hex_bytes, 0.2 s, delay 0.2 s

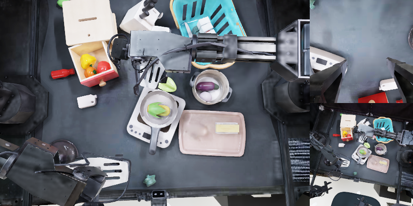R 33 564 184, 27 95 16, -23 23 -94, 56. L -138 568 -90, 0 100 1, -100 0 -4, 59. Camera 699, 0 99 13, 100 0 0

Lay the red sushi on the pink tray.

7EA7A281582982380C11A800800800800800800012
